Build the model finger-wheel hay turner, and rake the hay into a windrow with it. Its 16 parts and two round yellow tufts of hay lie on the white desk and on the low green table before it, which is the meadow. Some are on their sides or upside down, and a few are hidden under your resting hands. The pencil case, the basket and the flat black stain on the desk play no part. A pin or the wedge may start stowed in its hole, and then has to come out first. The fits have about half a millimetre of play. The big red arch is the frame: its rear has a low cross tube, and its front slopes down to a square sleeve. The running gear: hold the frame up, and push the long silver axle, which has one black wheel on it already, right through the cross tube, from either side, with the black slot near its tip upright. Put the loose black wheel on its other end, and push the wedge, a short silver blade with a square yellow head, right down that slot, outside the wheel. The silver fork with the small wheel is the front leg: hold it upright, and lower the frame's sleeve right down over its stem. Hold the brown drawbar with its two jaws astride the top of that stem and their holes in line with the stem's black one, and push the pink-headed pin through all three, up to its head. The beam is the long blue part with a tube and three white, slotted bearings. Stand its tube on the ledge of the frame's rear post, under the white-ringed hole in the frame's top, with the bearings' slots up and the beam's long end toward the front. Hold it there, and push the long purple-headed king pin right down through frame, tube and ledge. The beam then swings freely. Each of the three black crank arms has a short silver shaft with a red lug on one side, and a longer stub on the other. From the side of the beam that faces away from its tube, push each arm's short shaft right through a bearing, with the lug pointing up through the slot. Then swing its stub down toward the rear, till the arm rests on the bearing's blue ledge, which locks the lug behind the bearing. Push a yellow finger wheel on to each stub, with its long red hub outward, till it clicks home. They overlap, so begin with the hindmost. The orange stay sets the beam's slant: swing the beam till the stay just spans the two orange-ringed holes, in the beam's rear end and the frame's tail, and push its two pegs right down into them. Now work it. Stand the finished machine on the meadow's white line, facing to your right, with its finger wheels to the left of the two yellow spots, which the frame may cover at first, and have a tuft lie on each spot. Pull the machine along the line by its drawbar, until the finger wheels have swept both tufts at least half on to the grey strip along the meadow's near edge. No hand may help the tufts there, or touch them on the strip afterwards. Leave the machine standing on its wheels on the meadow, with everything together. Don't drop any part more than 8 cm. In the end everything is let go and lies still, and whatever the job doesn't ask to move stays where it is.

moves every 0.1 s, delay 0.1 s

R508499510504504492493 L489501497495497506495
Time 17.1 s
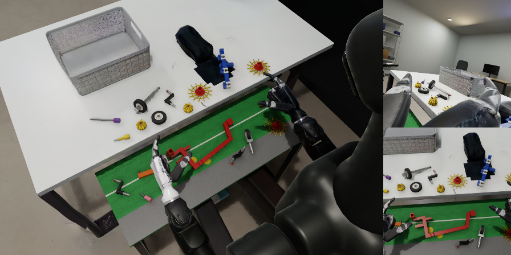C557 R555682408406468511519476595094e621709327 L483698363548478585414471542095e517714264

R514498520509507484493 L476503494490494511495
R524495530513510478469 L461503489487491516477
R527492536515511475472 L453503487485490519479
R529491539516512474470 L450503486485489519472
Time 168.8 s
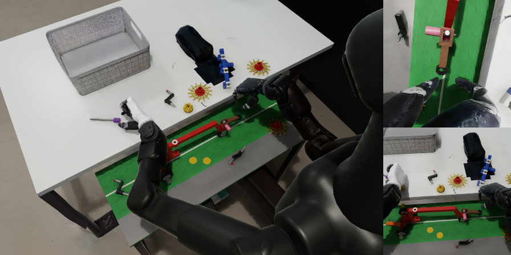C557 R541715417485599496433493574024e599696360 L433716400416553509510500599038e469678311

R498478523520480491509e526479536
R498481524521480490510e529476538
R504483531522481489508
R504485533522482490507
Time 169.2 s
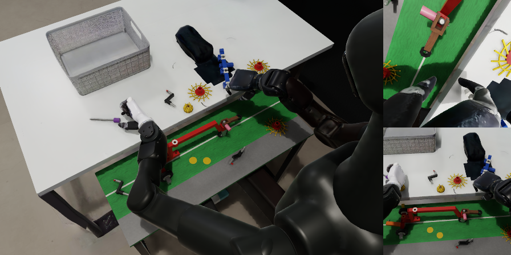C557 R537708423495597525410485541034e607688372 L433716400416553509510500599038e469678311

R499488529521481490506
R497493528520480490505e518467531
R497495530520480490500e517463533
R502495542521483491500
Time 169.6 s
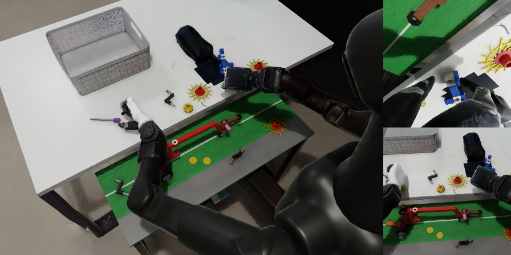C557 R533708429495589546401489510036e612680381 L433716400416553509510500599038e469678311

R500498547521483492500
R498508537513489494500
R499511530506496497500e489478513
R498505517503499499500e493483510
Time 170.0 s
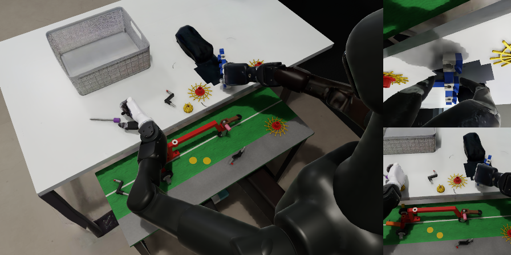C557 R533712443492577564401499488036e613671388 L433716400416553509510500599038e469678311

R500494511
R499494505
R500498502
R500499502
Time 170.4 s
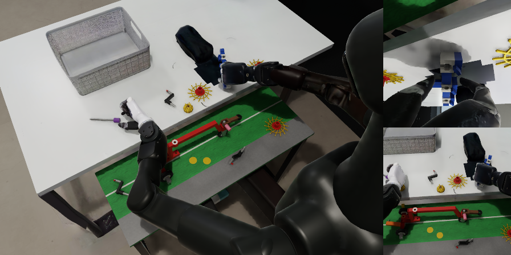C557 R532712445491575565401500487036e611668390 L433716400416553509510500599038e469678311

R500498502
hold
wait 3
L495503502
L491505503
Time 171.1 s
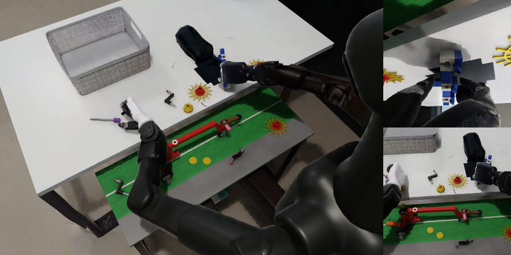C557 R532712446491575565401500487036e611668390 L433716401416553509510500599038e469678311

L490505502
L493503503
L496501503
L496501503
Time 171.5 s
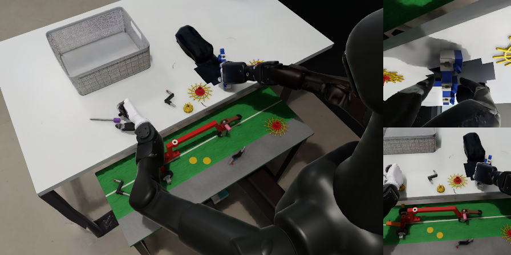C557 R532712446491575565401500487037e611668390 L430719401416553509511501599038e471678312

L495502503e507504504
L494503502e507505504
L497504500
L499504499499499500481
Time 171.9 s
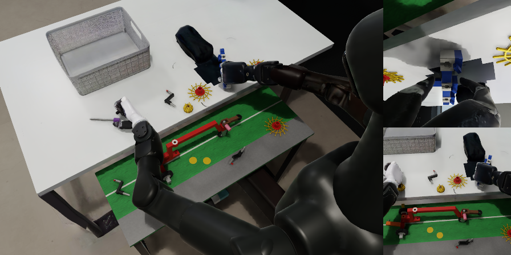C557 R532712446491575565401500487037e611668390 L427718402416553509510499599038e472678314

L500503500500500500481
L501502500500500500470
L501501500500500500479
L500501500499500500488
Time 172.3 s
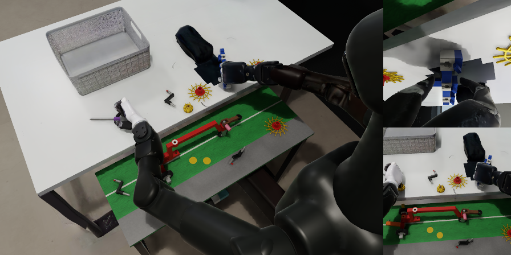C557 R532712446491575565401500487037e611668390 L427719402416553509510499599016e473679314

L500501499499500500488
L500501500500500500488
L500500500
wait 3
L500493499
L500485500
L499480500
L497479499
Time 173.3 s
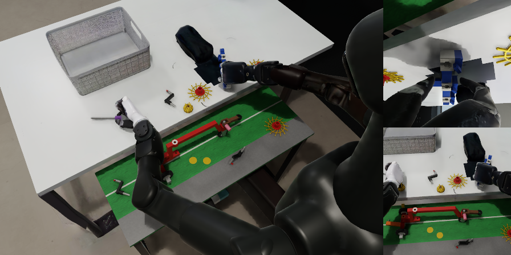C557 R532712446491575565401500487037e611668390 L428717402416553509510500599016e472678313

L498486500
L498492501
L499497501
L499498500
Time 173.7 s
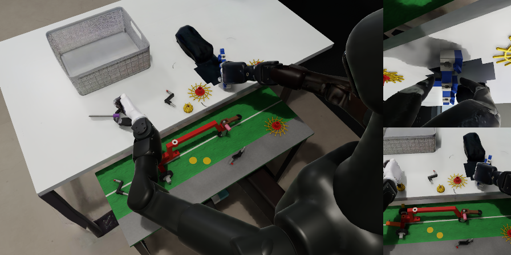C557 R532712446491575565401500487037e611668390 L428713402416553509510500599016e469677312

L499497500
L499497500
L499498501
hold
hold
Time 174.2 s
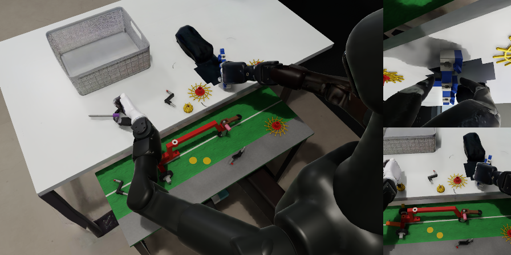C557 R532712446491575565401500487037e611668390 L428713402416553509510500599016e469677311

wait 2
L502487493505499494490
L503475486510498488490
L500469475516497483490
Re502489506 L500471468519496479490
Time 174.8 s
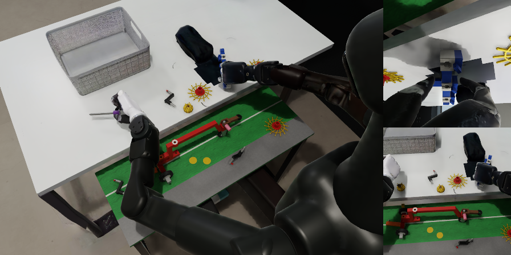C557 R532712446491575565401500487037e611667390 L430705400423562514508488599016e466677306

Re502487507 L501481462520496478490
R502494505 L502485461520496478490
R501496504 L503490460519496477490
R501504498 L503491461519496477490e513528457
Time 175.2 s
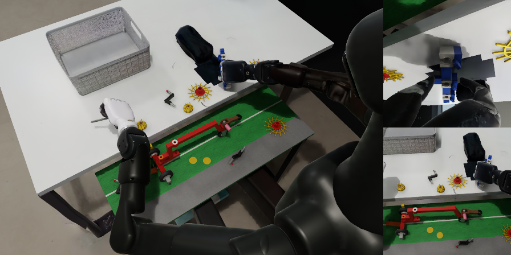C557 R532710447491575566401499488037e611665391 L432696388446578531495460591016e462682289

R500504497e500490505 L503494461520496478490e521532460
R499502498e500488506 L505498461520496476490
R500496503 L506503461519496476490
R500495503 L504501461519495477490
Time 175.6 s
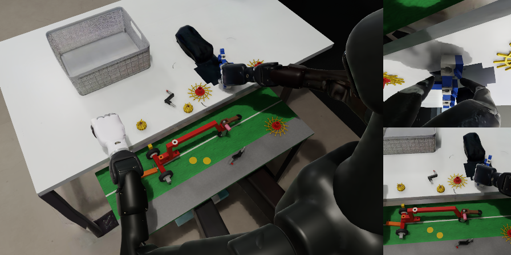C557 R532712446492576565401500487037e611663392 L434691374471580553475440576016e468691274

R501490496503499500500 L504503462520495477490e537529473
R502480492507499500500 L505505463520495477490e541529477
R503491489515500502500 L506509466519496476490
R505510487522501503500e512518491 L505510468517496478490
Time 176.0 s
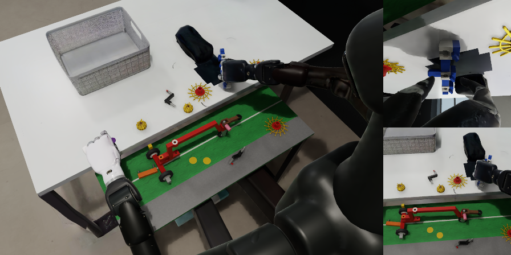C557 R531705446490568573401499487037e613662393 L436690361493567574449434555016e480701264

R505531490511501501500e502520490 L502510474513496484490
R502535501501500500500 L503511481509497488490
R499519504 L502508490505499493490
R498510499 L500505495
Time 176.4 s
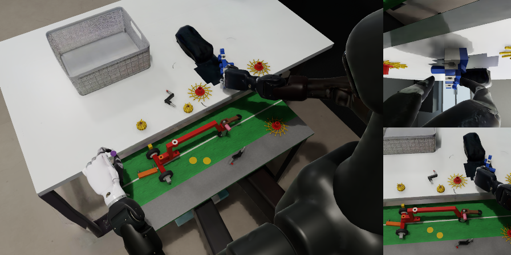C557 R534711446490555583401500488037e615667390 L437693353504554584434438542016e489705259

R497504495 L499502498
R498504496 Le504502502
R499504497 Le504502502
R500504497 L501502499
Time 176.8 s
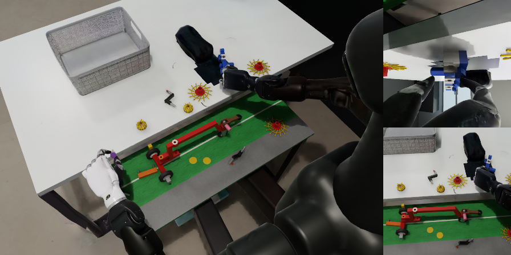C557 R533712446490555583401500488037e614668390 L437693352504552585433438541016e490706259

R500503498
R500501499
hold
hold
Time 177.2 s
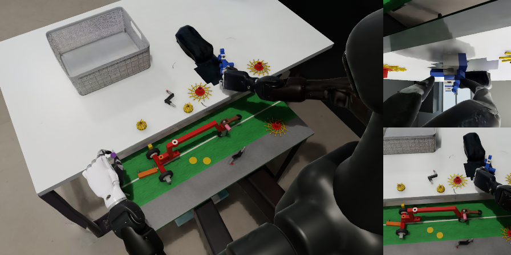C557 R533712446490555583401500488037e614668390 L437693352504552585433438541016e490706259

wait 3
R499503504
R497506508
R497505506
R496504504500501500500
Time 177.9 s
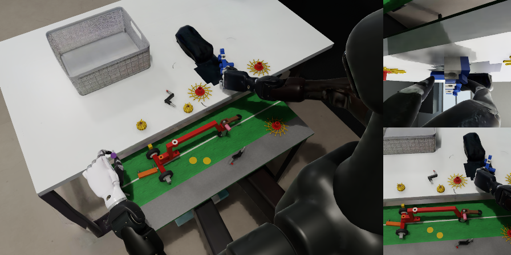C557 R533714448490556583401500488037e613668390 L437694352504552585433438541016e491706259

R495504504
R495504505
R496502503
R497501503
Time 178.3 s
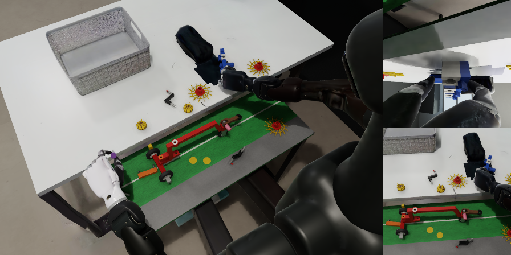C557 R532716449491556583401500489037e610669389 L437694352504552585433438541016e491706259

R497502504
R498503506
R497502504
R497500501500500500460e496505497
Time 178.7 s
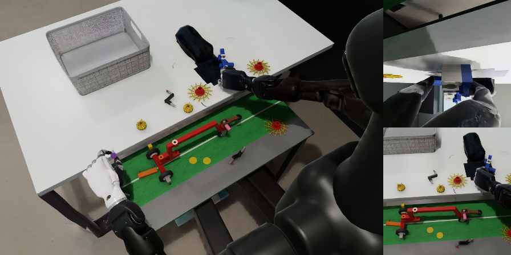C557 R532717451491556583401501489037e608669389 L437694352504552585433438541016e491706259

R497499499500500500460e498505497
R499503497499500500490
R499503498499500499489
R499502499500500500489
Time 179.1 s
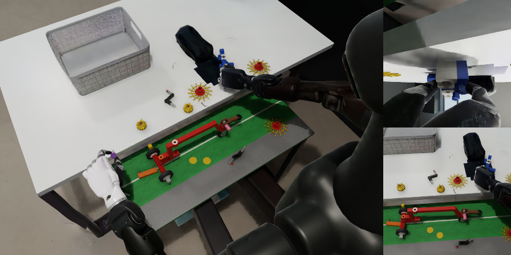C557 R532716452491555583401500489015e607670388 L437694352504552585433438541016e491706259

R499501499500500500489
hold
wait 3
R500494499
R500486499
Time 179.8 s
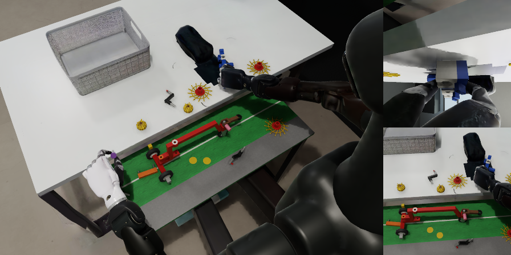C557 R531716452491555583401500490016e607670388 L437694352504552585433438541016e491706259

R501479501
R503476504
R504480508
R503487508
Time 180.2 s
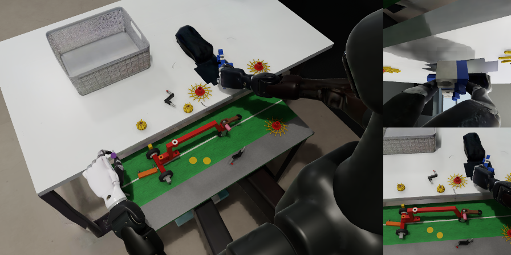C557 R530713449491557582401501488016e609668389 L437694352504552585433438541016e491706259

R502493506
R501494504
R501494504
R501495504
R501496503
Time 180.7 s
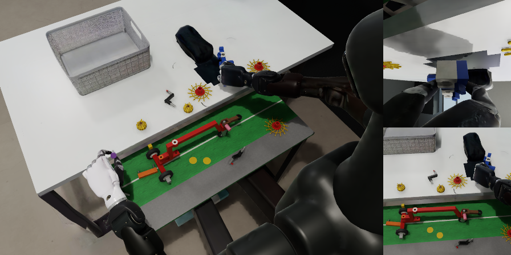C557 R531711450491556582401500489016e610667390 L437694352504552585433438541016e491706259

R500497502
R500498501
hold
hold
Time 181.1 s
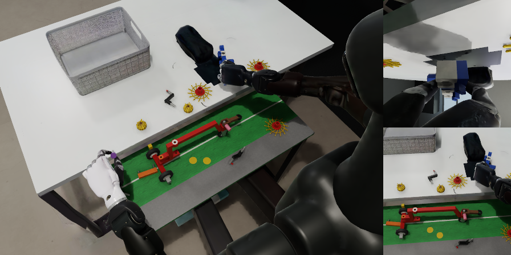C557 R531710451491556582401500489016e611666391 L437694352504552585433438541016e491706259

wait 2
R507486497493500504490
R515473494487500509490
R525462492482500512490
R533462489478500513490
R532467486477501513490
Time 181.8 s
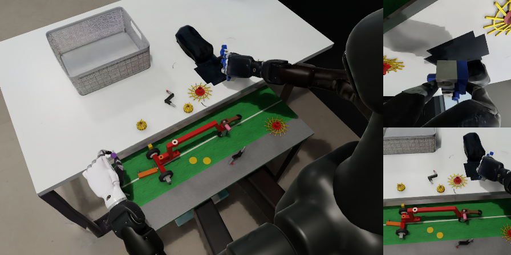C557 R534699446480571567402481490016e620663392 L437694352504552585433438541016e491706259

R530474485476502513490
R524481482475502513490
R520485481475503513490e529490497
R517489480475503512490e526492496
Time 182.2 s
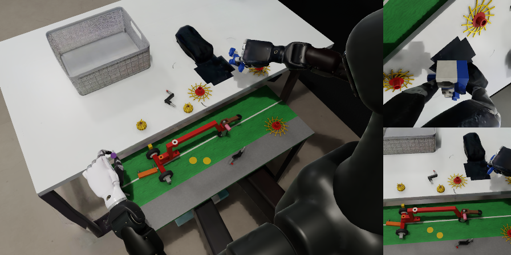C557 R541687437463585537409459503016e633659392 L437694352504552585433438541016e491706259

R515487482476504513490
R513489482476505513490
R510495478474505512490
R508500476473505512490
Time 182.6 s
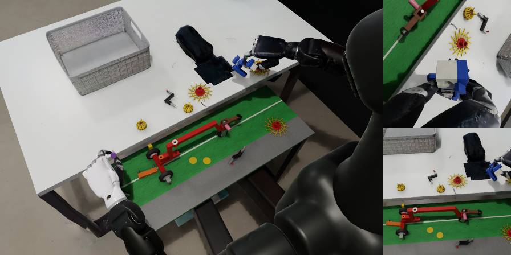C557 R545679429446584508420446526016e641659390 L437694352504552585433438541016e491706259

R507500476474506512490
R505503475473506511490
R503504474472506511490
R501505473472506510490
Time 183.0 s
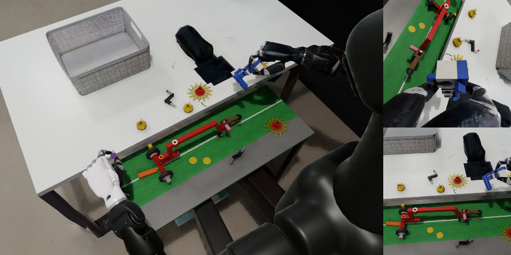C557 R546676421431571484434447553016e645664386 L437694352504552585433438541016e491706259

R499507472472506510490
R496509470471506509490
R495510471471507508490
R494511471471508508490
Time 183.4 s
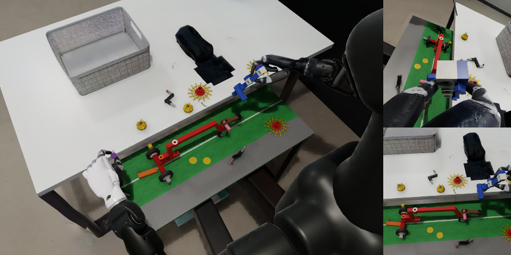C557 R546676412420550467447466577016e648671380 L437694352504552585433438541016e491706259

R493512472470508507490
R492515471470508506490e510487505
R495514477473509503490
R498505488476510502490
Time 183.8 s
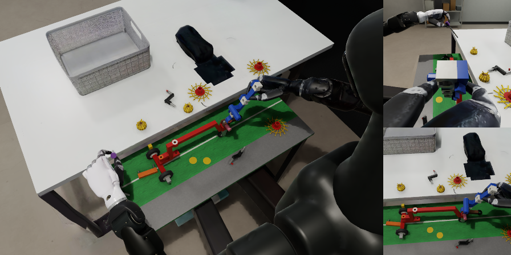C557 R543683399412525460459502591016e648675377 L437694352504552585433438541016e491706259

R494505488476510502490
R490513481474509501490
R488515480473509501490
R484518478472508501490
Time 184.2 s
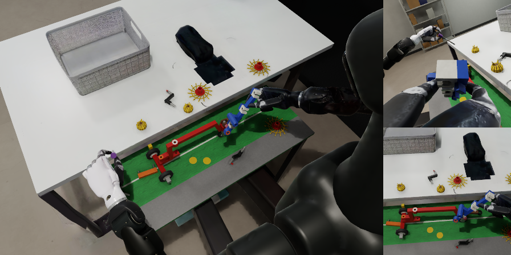C557 R541688394406511468474537589016e648673379 L437694352504552585433438541016e491706259

R483522477471508501490
R480526476470508500490
R479529476470508499490e477516496
R475533476470507499490e474512499
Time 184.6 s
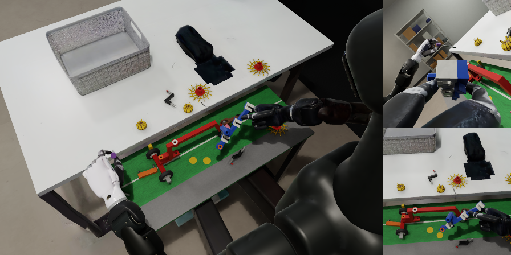C557 R536697386402500478484571569016e641680376 L437694352504552585433438541016e491706259

R474532482472507498490
R468535487472508498490
R464544482470506497490
R460549482471505497490e456513494
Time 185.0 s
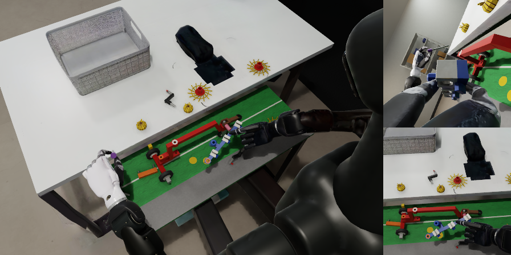C557 R527712381401498489494593536016e631686374 L437694352504552585433438541016e491706259

R458551483473505497490e451508496
R462541494481504498490
R464530500486504500490
R470518500492501500490
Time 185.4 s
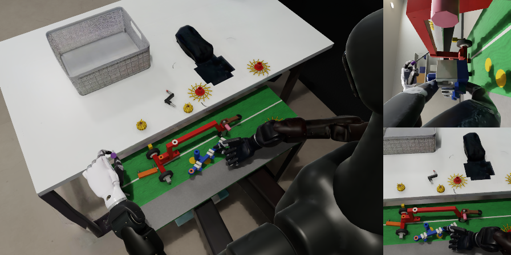C557 R515732378400500498500600503016e616689372 L437694352504552585433438541016e491706259

R474506504e468489508
R478498507e475484514
R482495514
R487494511
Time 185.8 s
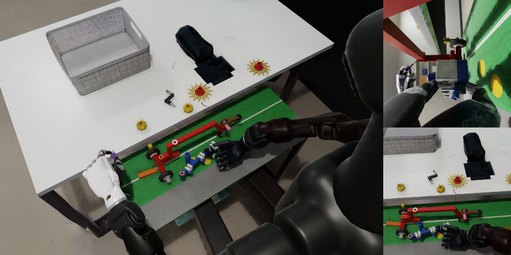C557 R508737379400500497500600497016e606688373 L437694352504552585433438541016e491706259

R493497502
R497498497
R498500497
R499500498
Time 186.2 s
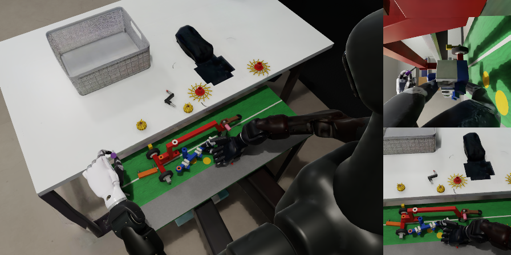C557 R506736382400500498500600499016e603686374 L437694352504552585433438541016e491706259

R499500498
R499500498
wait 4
R493498500500500501490
R486496501500500503490
R488496500
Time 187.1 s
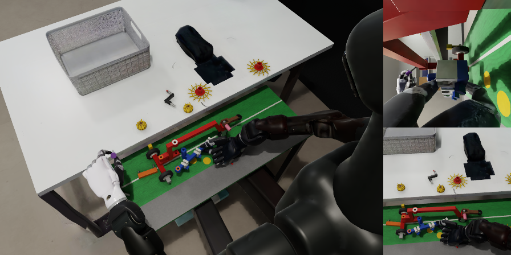C557 R504736382400499499499600498016e602686374 L437694352504552585433438541016e491706259

R490498502e487489507
R491499506e486486510
R492495511
R492493511
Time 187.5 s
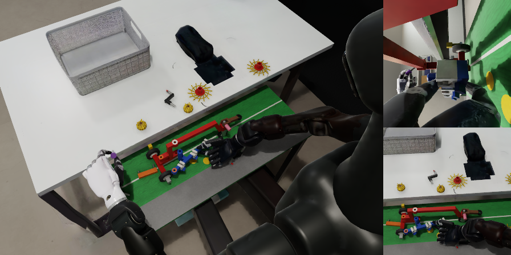C557 R501736381400498497498600497016e597684375 L437694352504552585433438541016e491706259

R494498506
R496499503
R496499503e492490506
R496500504e490488507
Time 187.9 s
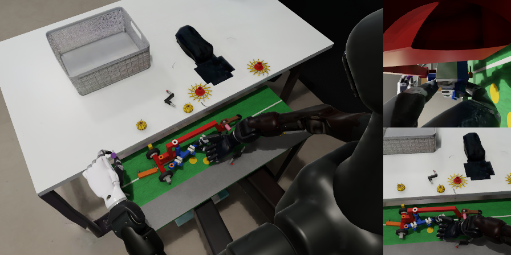C557 R499735383400497498497600497016e595682376 L437694352504552585433438541016e491706259

R493496509
R493496510
R495498506
R496498503
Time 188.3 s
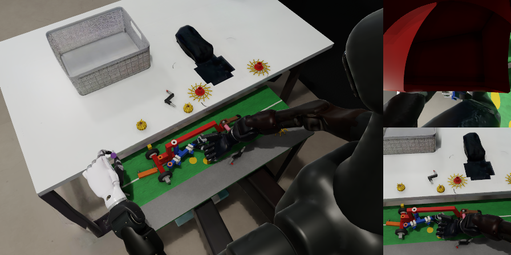C557 R498735385400497498497600498016e592679377 L437694352504552585433438541016e491706259

R497498502e495494503
R499499501e496494504
R499498503
R499498504
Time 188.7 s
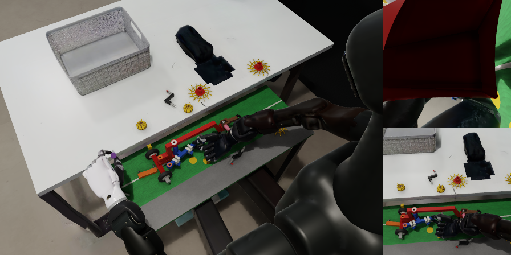C557 R497735385400497497497600498016e590678378 L437694352504552585433438541016e491706259

R500499503
hold
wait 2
L510496507494507500490
L520493513489513500490
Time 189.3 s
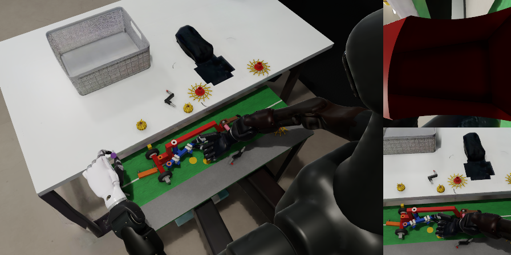C557 R497735385400497498497600498016e590677378 L438694352506554584433440544016e489706259

L529485519486519502490
L535479525485522502490
L538477528484523502490
L539476528485522502490e465477538
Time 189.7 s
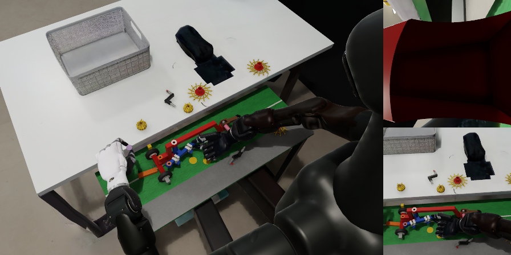C557 R497735386400497498497600498016e590677378 L451692359527571566448453572016e479700262

L539478529485523502490e470476546
L540479530485523502490
L538484531485523502490
L537487530485522502490
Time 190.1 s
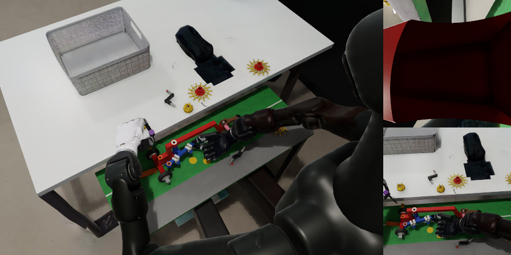C557 R497735386400497498497600498016e590677378 L467687369543583535475474593016e467690278

L532498526487520501490
L528504523489518501490
L519511515492511500490e490479519
L511514509495506500490e490484506
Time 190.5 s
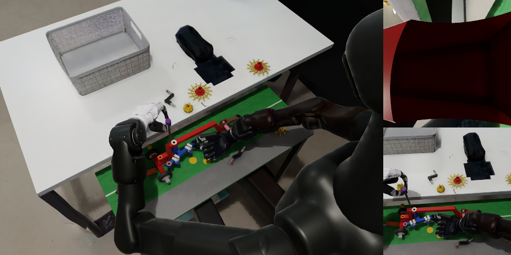C557 R497735386400497498497600498016e590677378 L480688377548587507501491600016e463681294

L500514502497502502490
L497511501
L499506501
L499503501e497497497
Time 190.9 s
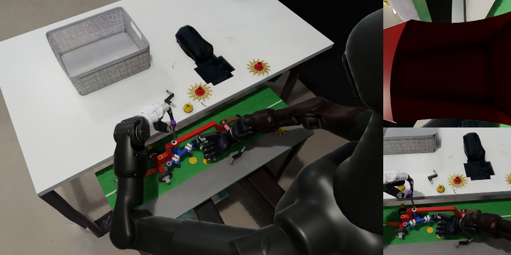C557 R497735386400497498497600498016e590677378 L481693379548588503504495600016e461678295

Le496496498
hold
hold
hold
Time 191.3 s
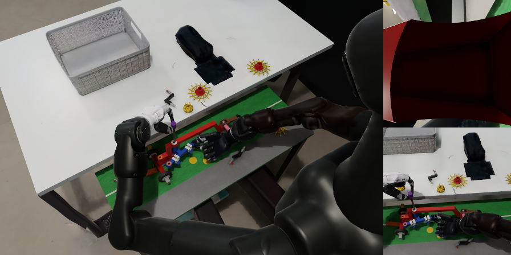C557 R497735386400497498497600498016e590677378 L481694378548588502505495600016e460678294

hold
L498498500501500498490
L496496500502500497490
L496498500
L497500500
L500503500e495495497
